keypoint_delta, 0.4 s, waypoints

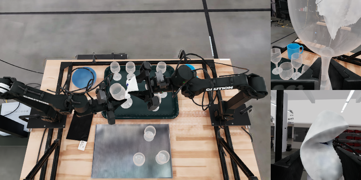R -28 601 290, -95 -27 -19, -18 -5 98, 39. L -59 737 298, 95 13 30, 31 -12 -94, 8. Camera 1047, -1 91 42, 100 1 0

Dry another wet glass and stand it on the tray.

R485491502500500503501500494 L502506488493486532494486516
